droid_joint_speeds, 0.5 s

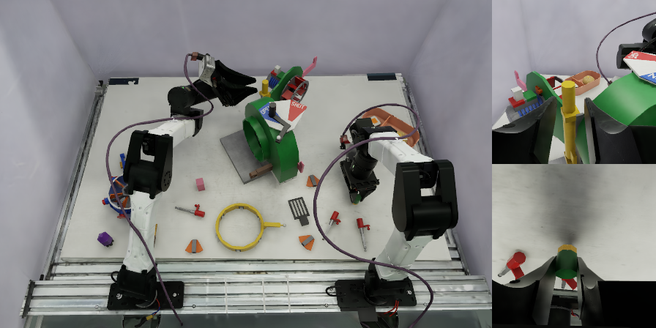R joints 2 102 66 -55 -1 -6, 268 -291 36, -2 0 -100, 15 -99 0, 22. L joints -14 139 103 83 63 -43, 508 15 265, 9 -94 33, -99 -10 -1, 31. Camera -165 18 971, 51 2 -86, -1 -100 -2

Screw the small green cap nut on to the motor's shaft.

[0.00, -0.01, -0.01, 0.00, 0.00, 0.00, 1.00, 0.00, 0.00, 0.00, 0.00, 0.00, 0.00, 0.62]
